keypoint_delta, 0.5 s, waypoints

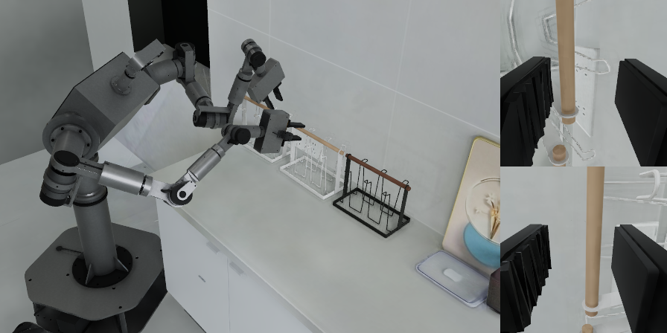R 168 1013 1697, 80 31 52, -24 95 -20, 38. L 91 983 1864, 32 88 35, 67 -47 57, 38. Camera 1213, 0 56 83, 100 0 0

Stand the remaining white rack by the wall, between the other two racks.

done
